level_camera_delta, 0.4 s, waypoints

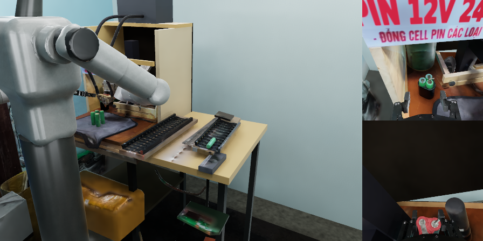R -176 403 1438, 27 27 93, 86 36 -35, 38. L -459 408 1413, 55 34 76, 81 0 -59, 56. Camera 515, 0 36 93, 100 0 0

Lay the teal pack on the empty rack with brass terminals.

R465488352513502472462 L500500500500500500499
